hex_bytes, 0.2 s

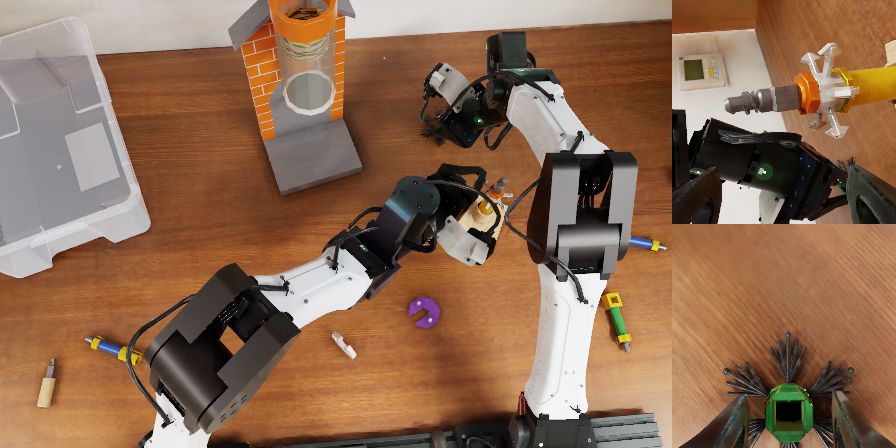R 197 872 541, -40 86 31, 60 -1 80, 39. L 200 749 356, 72 33 61, -25 95 -21, 60. Camera 893, 0 93 37, 100 0 0

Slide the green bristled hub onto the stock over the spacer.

800800800800800800A6D800800800800800800651
